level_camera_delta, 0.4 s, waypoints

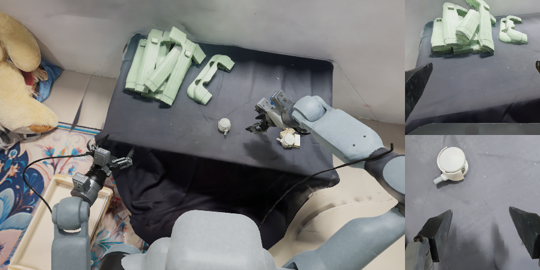R 206 1081 556, -42 85 30, 65 5 76, 63. L -260 1006 453, 35 24 91, 93 1 -36, 101. Camera 1168, 1 91 42, 100 -2 0

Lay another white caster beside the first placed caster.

R619498473468513464506
